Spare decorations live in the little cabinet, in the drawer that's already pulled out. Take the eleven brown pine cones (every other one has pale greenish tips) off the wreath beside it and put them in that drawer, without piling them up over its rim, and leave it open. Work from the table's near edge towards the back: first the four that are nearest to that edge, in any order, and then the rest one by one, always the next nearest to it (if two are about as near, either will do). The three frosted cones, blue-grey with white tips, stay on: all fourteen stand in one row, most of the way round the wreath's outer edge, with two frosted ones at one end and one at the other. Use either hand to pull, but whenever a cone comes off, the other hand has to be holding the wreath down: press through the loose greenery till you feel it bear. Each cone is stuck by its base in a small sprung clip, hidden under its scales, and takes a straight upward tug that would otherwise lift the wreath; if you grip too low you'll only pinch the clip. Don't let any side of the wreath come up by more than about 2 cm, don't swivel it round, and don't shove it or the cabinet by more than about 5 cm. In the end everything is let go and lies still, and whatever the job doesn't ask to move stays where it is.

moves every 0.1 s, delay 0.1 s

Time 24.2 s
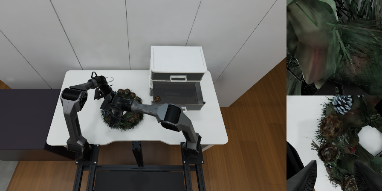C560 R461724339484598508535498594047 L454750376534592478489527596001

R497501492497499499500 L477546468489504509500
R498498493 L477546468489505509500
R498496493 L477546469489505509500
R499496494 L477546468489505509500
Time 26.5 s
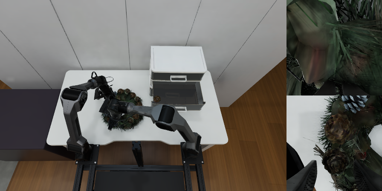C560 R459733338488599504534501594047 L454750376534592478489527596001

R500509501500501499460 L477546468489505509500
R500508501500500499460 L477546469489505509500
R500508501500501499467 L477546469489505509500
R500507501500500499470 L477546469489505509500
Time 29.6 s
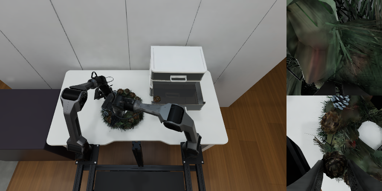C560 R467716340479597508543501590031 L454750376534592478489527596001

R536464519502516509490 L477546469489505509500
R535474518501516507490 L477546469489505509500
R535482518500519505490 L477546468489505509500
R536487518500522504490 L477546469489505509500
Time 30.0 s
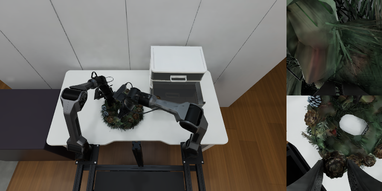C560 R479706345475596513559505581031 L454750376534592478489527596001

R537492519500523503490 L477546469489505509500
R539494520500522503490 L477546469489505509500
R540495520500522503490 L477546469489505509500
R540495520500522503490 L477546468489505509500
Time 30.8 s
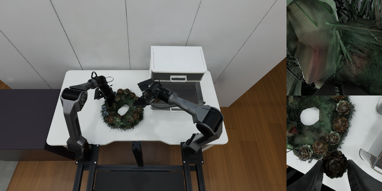C560 R505705355480596520591510541031 L454750376534592478489527596001

R541496520500522502490 L477546468489505509500
R541496519500522502490 L477546469489504509500
R542496518499522502490 L477546469489505509500
R543497518499522501490 L477546468489505509500
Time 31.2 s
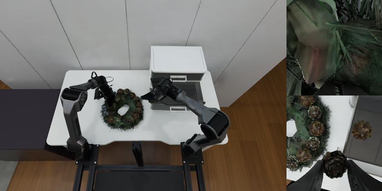C560 R518704362483596523598513516031 L454750376534592478489527596001

R541506516496520499490 L477546469489505509500
R538516512493519497490 L477546469489505509500
R525529506490512495490 L477546469489505509500
R513539501487506494490 L477546468489505509500
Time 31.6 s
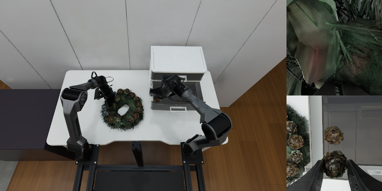C560 R530708367490597521599511495031 L454750376534592478489527596001

R505544499486502493490 L477546469489505509500
R502539499491501495490 L477546469489505509500
R501533500496500498490 L477546469489505509500
R500521501 L477546469489505509500
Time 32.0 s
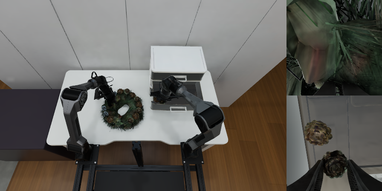C560 R531721366497600509600503492031 L454750376534592478489527596001

R500512503 L477546469489505509500
R499505503501500501514 L477546469489505509500
R500502503501500500511 L477546468489505509500
R500501502500500500509 L477546469489505509500
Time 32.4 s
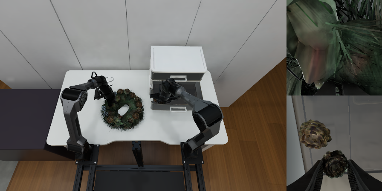C560 R531724366497600509600504492041 L454750376534592478489527596001

R500501502 L477546469489505509500
R500501502 L477546469489505509500
L477546469489504509500
R499488501504500502500 L477546469489504509500
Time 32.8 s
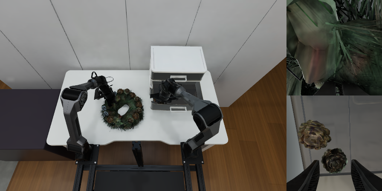C560 R531724366497600509600504492041 L454750376534592478489527596001

R499476500507500504500 L477546468489505509500
R491455497512498507500 L477546469489505509500
R484441494516495509500 L477546469489505509500
R472454490513490507517 L477546469489505509500
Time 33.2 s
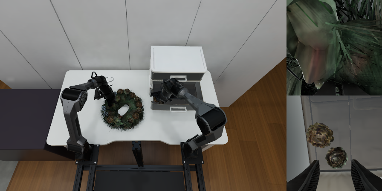C560 R529714366490597520599511495041 L454750376534592478489527596001

R464473487508486503517 L477546469489505509500
R463490487504485500509 L477546469489505509500
R462495488503484499500 L477546469489505509500
R460498489502484498500 L477546469489505509500
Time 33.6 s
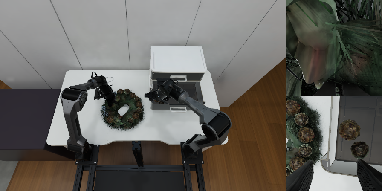C560 R517708361483596523598515511057 L454750376534592478489527596001

R459498490503483498500 L477546468489505509500
R458497490503483499500 L477546469489505509500
R458497489503482499500 L477546469489505509500
R457497490504482499500 L477546469489505509500
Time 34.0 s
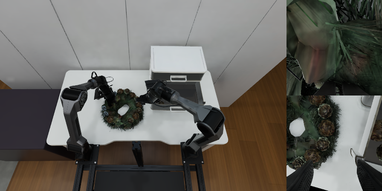C560 R504708358480596521595513528057 L454750376534592478489527596001

R456497489504482499500 L477546469489505509500
R456497489504482499500 L477546469489505509500
R457497489503482499500 L477546469489505509500
R458500489503481499500 L477546469489505509500
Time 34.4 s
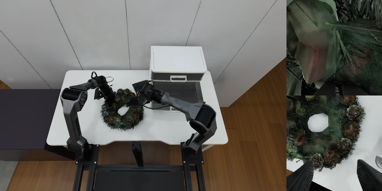C560 R489708354477595520588512546057 L454750376534592478489527596001

R458504488503481498500 L477546469489505509500
R461506487502482498500 L477546469489505509500
R462512486501484497500 L477546469489505509500
R463516487500485496500 L477546469489505509500
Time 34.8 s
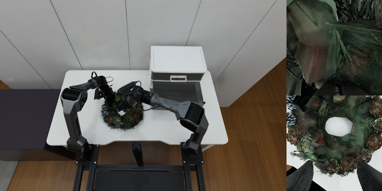C560 R476711351475595517578509562057 L454750376534592478489527596001

R464520486499486496500 L477546469489505509500
R465522486499485496500 L477546469489505509500
R466522486499485496500 L477546469489505509500
R468520487499486496500 L477546468489505509500
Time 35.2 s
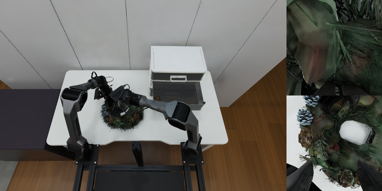C560 R464720348477596513568507573057 L454750376534592478489527596001

R477513489500490497500 L477546469489505509500
R482510490500491497500 L477546469489505509500
R484508491500492498500 L477546469489505509500
R484507492500492498500 L477546469489505509500
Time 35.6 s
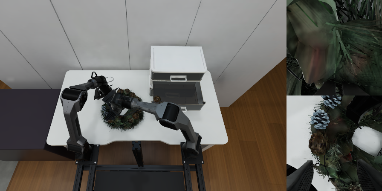C560 R457725346479597510561505579057 L454750376534592478489527596001

R486506492499493498500 L477546469489505509500
R489504493499494498500 L477546469489505509500
R491503493499495499500 L477546469489505509500
R492502493500495499500 L477546468489505509500
